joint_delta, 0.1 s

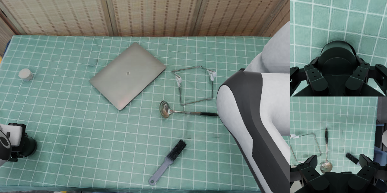R joints -1 -40 0 -153 0 113 46, 335 -256 310, 1 0 -100, -100 2 -1, 85. L joints 41 3 1 -165 -1 168 85, 258 487 37, 1 0 -100, -100 -6 -1, 69. Camera 129 -18 873, 38 3 -92, 2 -100 -2

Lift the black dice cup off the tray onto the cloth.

L486521493534503484476460
